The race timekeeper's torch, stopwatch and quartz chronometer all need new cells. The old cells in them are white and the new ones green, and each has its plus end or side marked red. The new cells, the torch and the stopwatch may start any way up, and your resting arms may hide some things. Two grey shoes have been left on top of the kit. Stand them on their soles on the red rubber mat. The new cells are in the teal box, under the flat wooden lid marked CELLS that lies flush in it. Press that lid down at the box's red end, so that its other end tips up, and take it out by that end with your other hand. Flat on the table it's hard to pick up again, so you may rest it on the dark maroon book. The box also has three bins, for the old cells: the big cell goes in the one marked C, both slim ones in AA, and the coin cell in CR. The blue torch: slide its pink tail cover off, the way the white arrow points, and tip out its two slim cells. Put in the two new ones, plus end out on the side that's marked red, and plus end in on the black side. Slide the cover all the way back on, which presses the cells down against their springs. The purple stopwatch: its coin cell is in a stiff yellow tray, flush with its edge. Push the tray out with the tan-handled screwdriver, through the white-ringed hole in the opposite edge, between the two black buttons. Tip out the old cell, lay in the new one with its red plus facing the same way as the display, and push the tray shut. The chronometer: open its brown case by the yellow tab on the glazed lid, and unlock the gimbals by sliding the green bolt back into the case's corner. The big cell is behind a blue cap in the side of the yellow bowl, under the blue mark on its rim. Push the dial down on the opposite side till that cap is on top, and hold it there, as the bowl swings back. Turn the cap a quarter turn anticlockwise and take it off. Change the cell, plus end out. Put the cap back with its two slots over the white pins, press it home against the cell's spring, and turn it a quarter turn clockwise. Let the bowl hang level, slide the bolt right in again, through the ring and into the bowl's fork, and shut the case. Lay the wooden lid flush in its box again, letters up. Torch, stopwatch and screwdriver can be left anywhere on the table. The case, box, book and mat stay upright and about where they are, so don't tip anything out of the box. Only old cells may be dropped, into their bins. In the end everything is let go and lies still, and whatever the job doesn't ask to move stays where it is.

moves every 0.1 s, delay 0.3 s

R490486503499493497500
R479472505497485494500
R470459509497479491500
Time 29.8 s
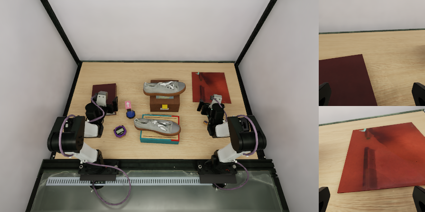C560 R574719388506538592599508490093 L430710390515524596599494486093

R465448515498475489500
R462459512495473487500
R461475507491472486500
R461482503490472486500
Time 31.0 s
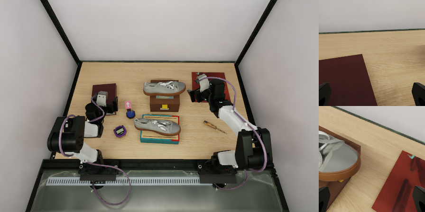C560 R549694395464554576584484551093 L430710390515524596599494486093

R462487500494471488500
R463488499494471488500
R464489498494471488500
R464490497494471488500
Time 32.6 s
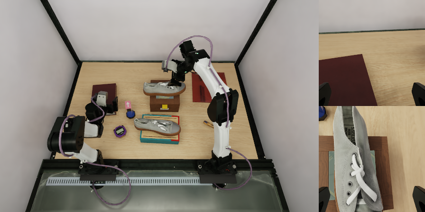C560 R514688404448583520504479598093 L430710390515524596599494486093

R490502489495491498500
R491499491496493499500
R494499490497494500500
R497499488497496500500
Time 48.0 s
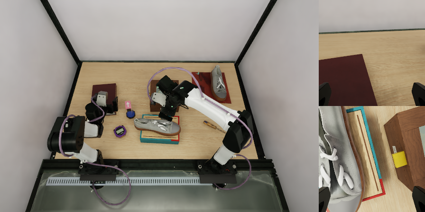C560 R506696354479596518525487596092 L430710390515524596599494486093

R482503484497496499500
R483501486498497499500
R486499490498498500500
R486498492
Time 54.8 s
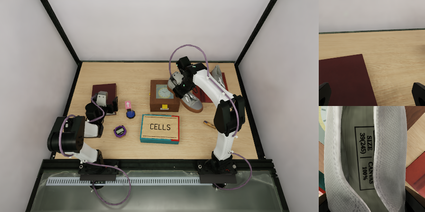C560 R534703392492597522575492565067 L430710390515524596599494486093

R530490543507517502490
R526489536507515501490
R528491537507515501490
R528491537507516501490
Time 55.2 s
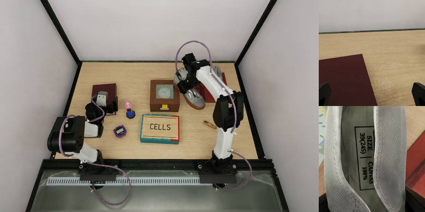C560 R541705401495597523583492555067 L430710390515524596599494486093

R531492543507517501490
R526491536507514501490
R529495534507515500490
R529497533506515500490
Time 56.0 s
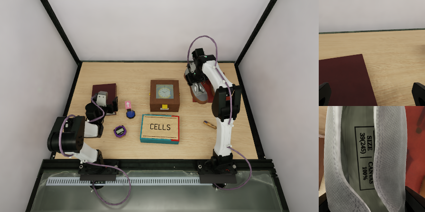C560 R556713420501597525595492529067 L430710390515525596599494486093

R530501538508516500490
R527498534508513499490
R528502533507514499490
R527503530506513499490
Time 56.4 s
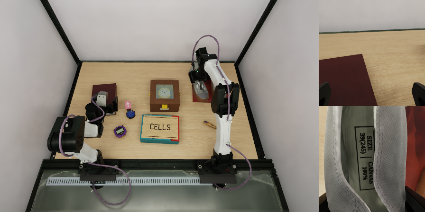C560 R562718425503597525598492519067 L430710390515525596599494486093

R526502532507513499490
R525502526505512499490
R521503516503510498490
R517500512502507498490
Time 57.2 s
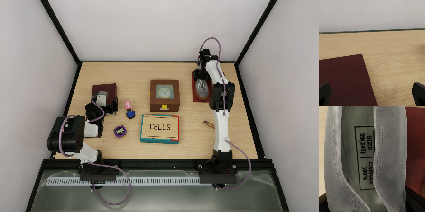C560 R571731437507597524600492503067 L430710390515525596599494486093

R510492507503503498490
R510494506502503498490
R510497506502503498490
R510500506501503498490
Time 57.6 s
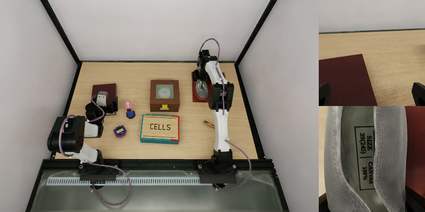C560 R571733437507597524600492502067 L430710390515525596599494486093

R510500506502503498490
R510500506502503498490
R510500506502503498490
R510500506502503498490
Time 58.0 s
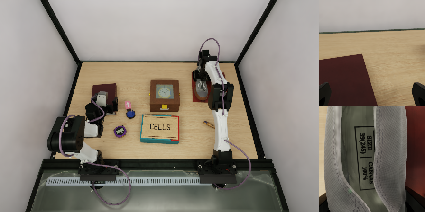C560 R571733437507597523600492502067 L430710390515525596599494486093

R510500506502503498490
R510500506502503498490
R510500506502502498490
R509500505502502498490
R509500505
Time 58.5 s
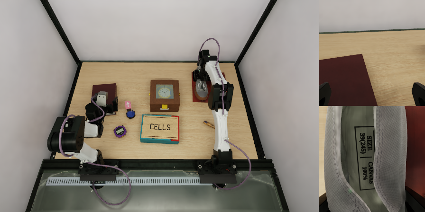C560 R571733437507597523600492501067 L430710390515525596599494486093

R508499505
R508500505502501498526 L508493491494503496500
R508499505502501498526 L516487482488507491500
R508500504502500499525 L523482474483510487500
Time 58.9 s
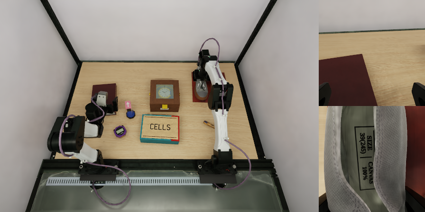C560 R571733437508597523600492500067 L430711389515525596599494486093

R500497498 L529484471479512484500
R493495495 L532499469472513483500
R492495494498498501500 L533512466467514482500
R491481491499498501500 L530516466469513483482
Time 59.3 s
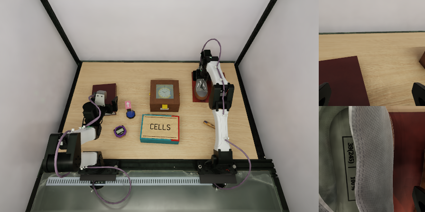C560 R575734440510596526599490497092 L434700384522526594597487481093

R491466489501498501500 L526514469472511485482
R491452486502499501500 L524509471476510486488
R493450486 L520504479482508489500
R489446480 L520499479485508489467
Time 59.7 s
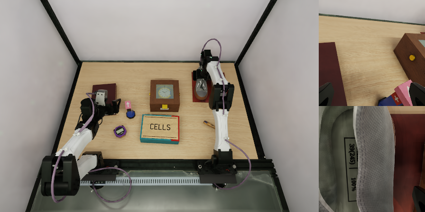C560 R575734440510596526599490498092 L441702377537543582592469476076

R485449473501499501500 L521496479485509489467
R481453466 L522493477485509488480
R474460460498497502500 L523491478485509487500
R470468457497498502500 L523492477485509487500
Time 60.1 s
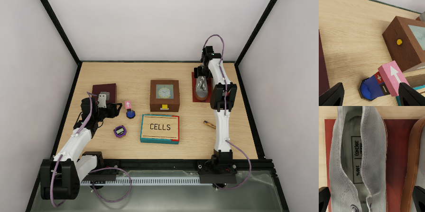C560 R575722436511595528599489498092 L445704371546553572587457476043

R469477453495498502500 L523494476484509487500
R475482465497499502500 L519494480487508489500
R476485464497500503500 L519493480488508489500
R476486461496500503500 L520493479487508489500
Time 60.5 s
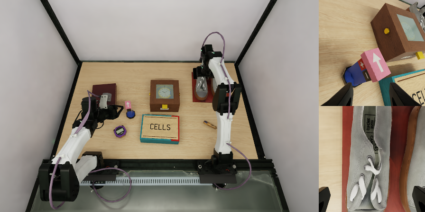C560 R569713425510596526599489502092 L450703365555556562581446477043

R474486455495500503500 L522492478486509488500
R475484465497500503500 L519491482489508489500
R474486462497500503460 L518492481488508489500
R475490458496500503460 L519494480487508489500
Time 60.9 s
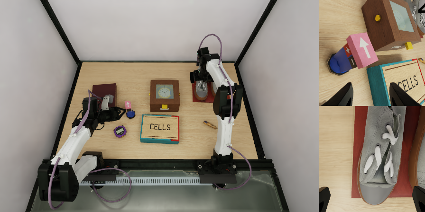C560 R563712415510597522599489504092 L455703360563558552575437479043

R474494450494500502460 L521494478485509488500
R476491461496500502460 L518494481488508489500
R476491461496500503460 L518494481487508489500
R477493458495501502471 L519494480487508488500
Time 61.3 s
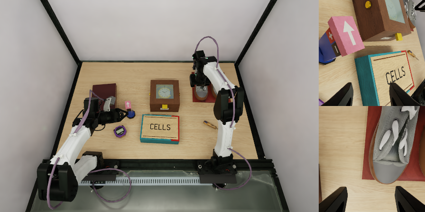C560 R557710405509598519599490507047 L459703356570557543569430481043

R476497450493501502489 L521495477485509487500
R478496458494501502500 L517495480487507489500
R478495457494500502500 L517497479486507489500
R480497454493501502500 L518500477485508489500
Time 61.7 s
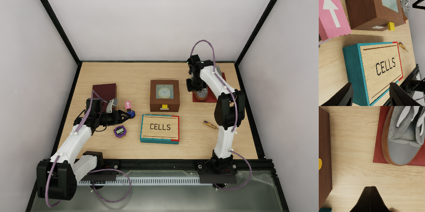C560 R550709396508598517599490509000 L463703352577555533562423484043

R477500447491501502500 L520504474483509488500
R480499454492501502500 L516505477484508489500
R479499454492501503500 L516507476484507489500
R480501452492501503500 L516507477484508488500
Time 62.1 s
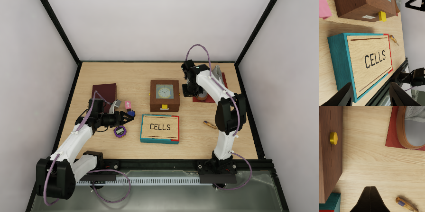C560 R544708386508599514599490511000 L467702348582552524555418488043

R477503445491501503500 L519508475484509487500
R480501452492501503500 L516505479486508489500
R480503453492501503500 L511500485491505491500
R481506453491502502500 L507495491495503493500
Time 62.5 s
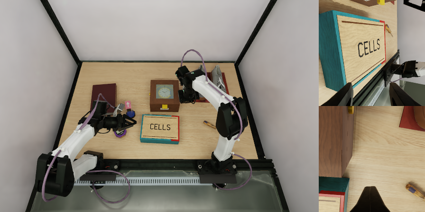C560 R538709376508599511599491514000 L471706342587548512549413497043

R480509449490502502500 L504496493497503494500
R482506455491502502500 L503497492497503495500
R484505458492502502500 L503498492497503496500
R489504463493503502500 L503498492496503496500
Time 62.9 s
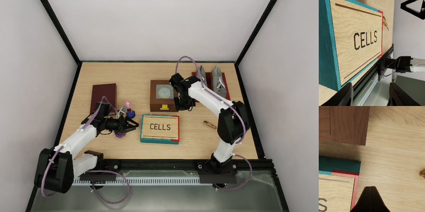C560 R531711365507600507598492516000 L473707341589545508545411501043

R490505465493502502500 L502499493497502497500
R490504468493502502500 L502499495498502498500
R491503473494502502500 L501500497
R493502476494502502500
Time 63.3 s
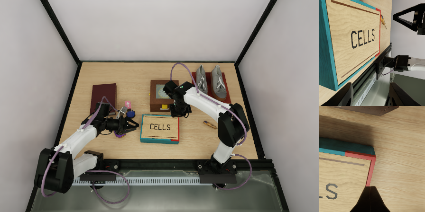C560 R527713357507600503598493518000 L474706339590542506542409501043

R494502477495502502500
R495502478495502502500
R495502478495502502500
R495501478495502502500
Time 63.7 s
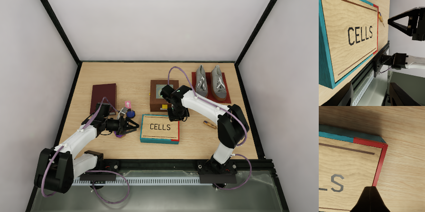C560 R524714353507600501598493518000 L474706338591541505541409501043

R496501480495502501500
R498500483495502501500
R499499485495502501500
R500499486495502501500
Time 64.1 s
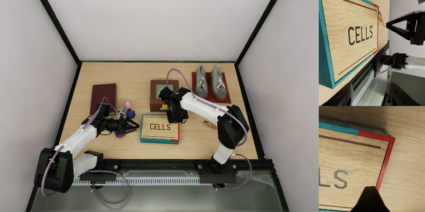C560 R523715350506600501598494518000 L474706338591541504541409502043

R500499486496502501500
R501499486496502501500
R501499487496501501500
R501499491497501501500
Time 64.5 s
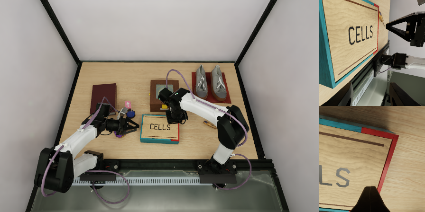C560 R523715350506600500598494517000 L474706338591541504541409502043

R501500494
R502501496
R503501497
R502500499
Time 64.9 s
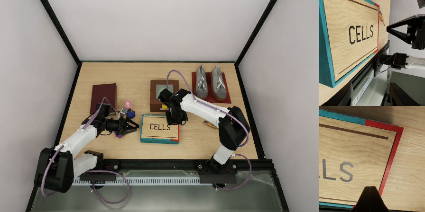C560 R522714348503600498599497516000 L474706338591541504541409503043

hold
hold
hold
hold
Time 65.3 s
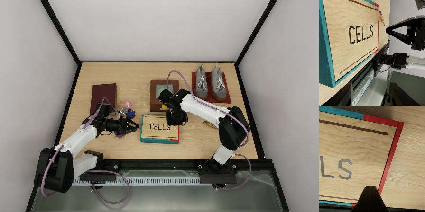C560 R522715347504600497599497516000 L474706338591541504541409502043

R500510501 L503499500
R500517501 L506500500500499500500
R500523501 L507500500
R496520504 L506500502
R493517507503499502500 L503501502500497500500
R493516508502499502500 L501502501500497500500
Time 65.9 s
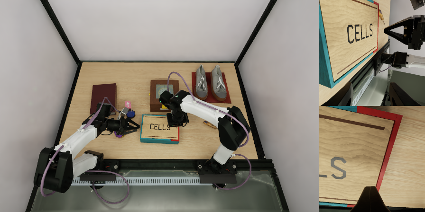C560 R524718345507600494599494516000 L476706338591542503542409501043

R493516507 L499503500499497500500
R495514506 L499504500
R495514505 L499505499
R496516505 L498505499
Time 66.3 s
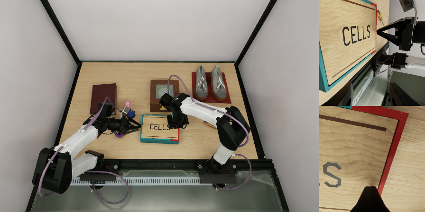C560 R524721345505600496599496516000 L477705338591542504541409501043

R496518504 L499505498
R496518504 L499503498
R496514504
R496512504
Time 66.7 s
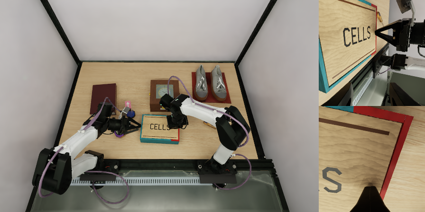C560 R524723345505600496599496516000 L476706338591542505541409502043

R496512504
R496512504
R496512504
R496511505
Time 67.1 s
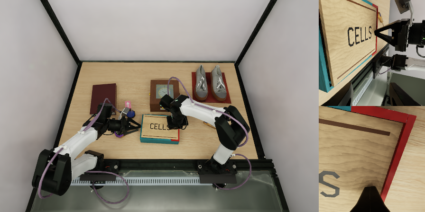C560 R524724345505600496599496516000 L476706338591541505541409503043

R496507504
R496504504
R496504504
R496504504 L510505501
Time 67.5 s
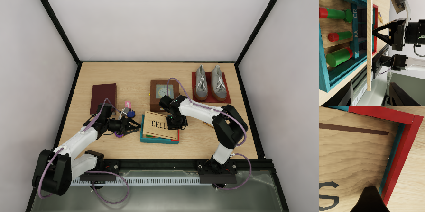C560 R524726345506600495599495516000 L476706338591541505541409503043

R496504504 L521511501
R496504504 L530514502500500501500
R496504504 L533514508
R496504504 L523505514503496500500
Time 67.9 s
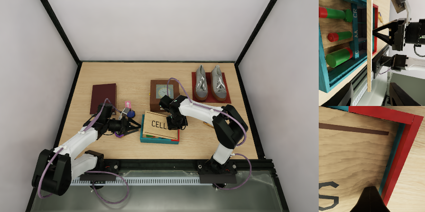C560 R524726345506600495599495516000 L478707337591542504542409502043

R496504504 L513498515504495499500
R496504504 L505495514504495498500
R496504504 L502495510503496499500
R496504504 L501497507502497499460
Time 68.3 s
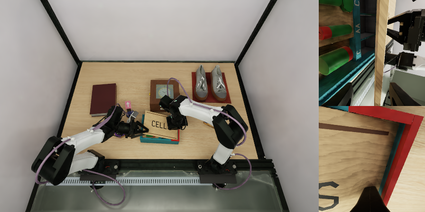C560 R524726345506600495599495516000 L486712336590544501544410503043

R496504504 L500499504501498500460
R496504504 L500499503501499500475
R496504504 L500500502
R496504504
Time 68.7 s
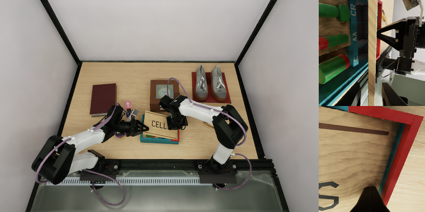C560 R524726345506600495599495516000 L487711338590543504543410502005

R496504504
R499491504 L497492502500499498496
R502478504 L493484502500499495496
R511463503 L491475502499499493496
R519448503 L489467502499500492496
R531435501 L488457503501500493496
R540427498 L488449504502500495496
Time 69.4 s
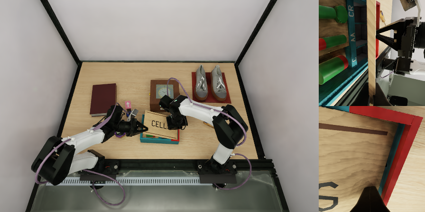C560 R524725346506600496598495517000 L486710338591541505541409504005

R533444495 L483444508503497496496
R524464492 L479445508503495496496
R513481491498497497500 L474453504501494497496
R508487494499498498500 L481467499499497498496
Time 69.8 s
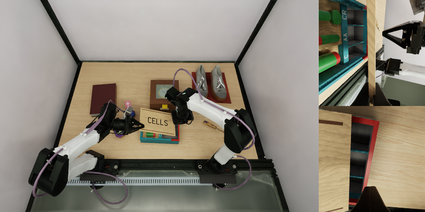C560 R531708348502600499599498515000 L481698341592537511537407505005

R505487497 L481467499499497498496
R505487499 L479464501500496498496
R504488499 L473458504501493498496
R502490500 L480461502503496497496
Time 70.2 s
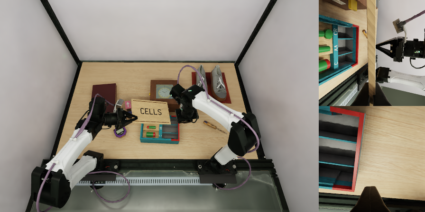C560 R534707346505600496599496516000 L473688345590537522536407510005

R502493500 L478466500503495497496
R501497501 L474472501501494497496
L467471505502490497496
L464473508504488497496
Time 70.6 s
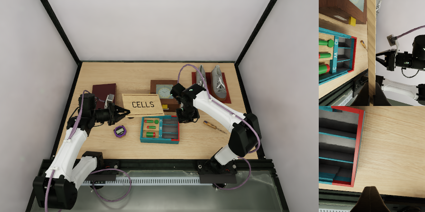C560 R534704346504600496598496517000 L465681348587537532534407513005

L465480507504489497496
L469486505503491497496
L468489507504490497496
L468491508505490497496
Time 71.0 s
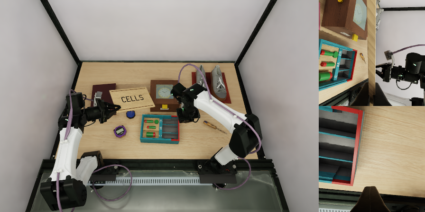C560 R535704346505600497598496517000 L452677353580537548531407521005

L469494510506490497496
L469502510505490497496
L470509511505491497496
L468515512506490497496
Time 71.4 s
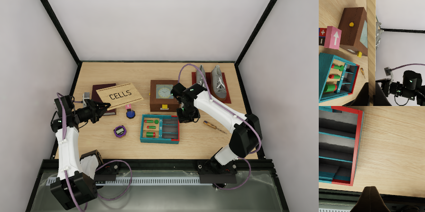C560 R535704346505600497598496517000 L440677357570537562527407525005

L479508509506494498496
L481510509507495499496
L481512510507495499496
L475520512507492499496
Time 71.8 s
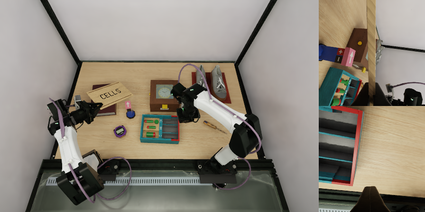C560 R535704346505600497598496517000 L429685361560537571521407530005

L480515510506494499496
L481515511506494500496
L479517512507494501496
L475524512506492501496
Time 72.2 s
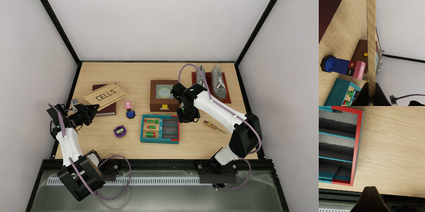C560 R535704346505600497598496517000 L423693363554535576517407531005

L479518510506493502496
L479516511506493503496
L480513511508494504496
L479515511507494504496
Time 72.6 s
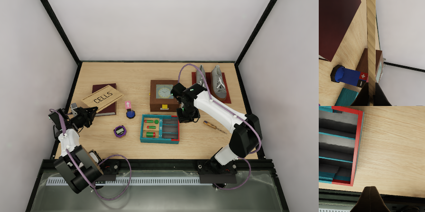C560 R535704346505600497598496517000 L418703365549535580511407534005

L480515510506494503496
L483507509507495505496
L487503508507497505496
L490502506506498505496
